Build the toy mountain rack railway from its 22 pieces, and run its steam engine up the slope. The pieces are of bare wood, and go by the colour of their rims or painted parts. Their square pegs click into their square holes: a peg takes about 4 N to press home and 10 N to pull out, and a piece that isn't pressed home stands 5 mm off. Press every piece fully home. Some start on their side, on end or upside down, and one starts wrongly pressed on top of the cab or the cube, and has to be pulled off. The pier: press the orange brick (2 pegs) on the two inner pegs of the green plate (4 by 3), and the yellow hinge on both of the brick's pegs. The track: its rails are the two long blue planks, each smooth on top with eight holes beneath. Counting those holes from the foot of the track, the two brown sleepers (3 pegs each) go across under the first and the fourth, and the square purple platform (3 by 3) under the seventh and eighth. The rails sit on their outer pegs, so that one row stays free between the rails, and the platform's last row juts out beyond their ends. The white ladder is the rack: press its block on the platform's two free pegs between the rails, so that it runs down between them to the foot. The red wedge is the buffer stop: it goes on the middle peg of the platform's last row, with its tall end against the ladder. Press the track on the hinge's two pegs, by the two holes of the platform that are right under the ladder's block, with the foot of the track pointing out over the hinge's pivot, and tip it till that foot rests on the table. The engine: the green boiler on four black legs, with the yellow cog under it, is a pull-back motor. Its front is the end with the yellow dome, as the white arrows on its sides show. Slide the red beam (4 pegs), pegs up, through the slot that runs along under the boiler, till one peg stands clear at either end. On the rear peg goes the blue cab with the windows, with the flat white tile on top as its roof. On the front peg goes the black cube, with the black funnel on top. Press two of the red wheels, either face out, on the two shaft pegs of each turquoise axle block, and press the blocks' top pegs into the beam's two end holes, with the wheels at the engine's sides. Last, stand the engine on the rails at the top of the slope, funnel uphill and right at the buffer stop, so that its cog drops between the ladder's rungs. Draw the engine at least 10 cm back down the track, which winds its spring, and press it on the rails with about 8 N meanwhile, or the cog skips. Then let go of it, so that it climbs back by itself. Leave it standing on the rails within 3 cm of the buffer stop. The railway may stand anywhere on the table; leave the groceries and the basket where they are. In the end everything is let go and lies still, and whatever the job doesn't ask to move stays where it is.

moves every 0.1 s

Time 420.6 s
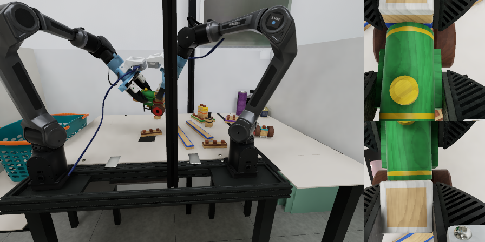C518 R478531430454581536518468593031 L467534432562577518485534407045

R494502500 L509492496499501496522
R494502500 L508492496499500496522
R494502500 L508492496499500496519
R501502499 L496501502
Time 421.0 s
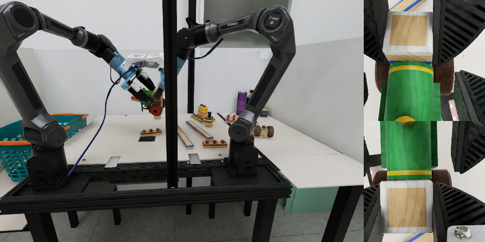C518 R476531430453580536518468593031 L470531430566574516485533407065

R502502499 L495503502
R501502499 L496502502
R501502499 L496502502
R501502499 L496502502
R501502499 L496503501
R501502499 L488504503501499503500
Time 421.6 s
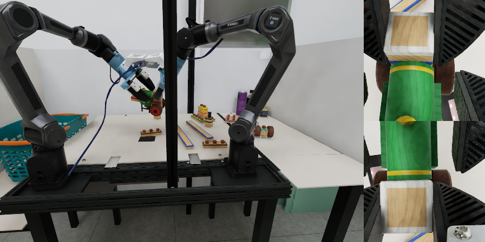C518 R476531430453580536518469593031 L470531430566574516485533407065

R501502499 L479504505501499505500
R502501500 L473500504501499505500
R503499501 L468495503501500504500
R504498501 L465489503502500503500
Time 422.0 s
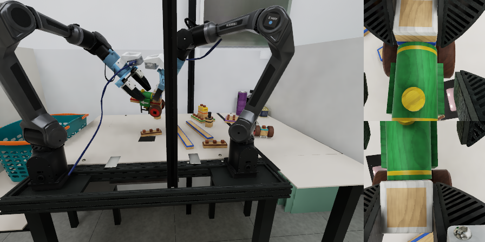C518 R475532429453581535517469594031 L465530430564575516486532406065

R503498501 L463486502502501503500
R503499501 L473491501502501503500
R503499500 L484497501502501502500
R502499500 L491502502
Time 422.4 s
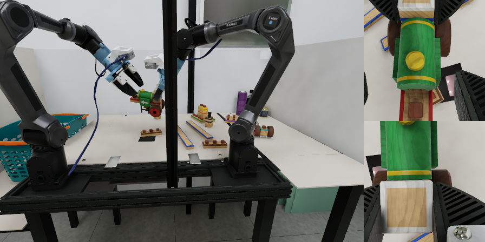C518 R475532429453581535517469593031 L457525430564575517485533407065

R502499500 L493503504
L494504503
L494504504
L495503503
